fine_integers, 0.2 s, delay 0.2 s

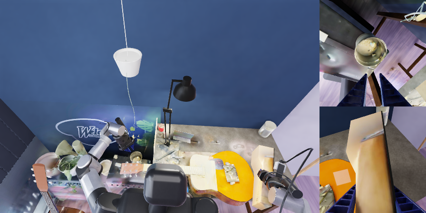R 255 -610 245, 73 -29 -61, -39 -92 -2, 54. L 458 218 21, 2 -27 -96, 58 -78 23, 24. Camera -128 0 1157, 68 2 -73, 5 -100 3
25534,-61032,24452,26359,-5436,12960,5371,45787,21784,2058,27350,8837,-873,2393

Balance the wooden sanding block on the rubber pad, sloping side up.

26739,-54161,24548,27362,-3355,13431,1231,45798,21787,2053,27354,8842,-878,2315
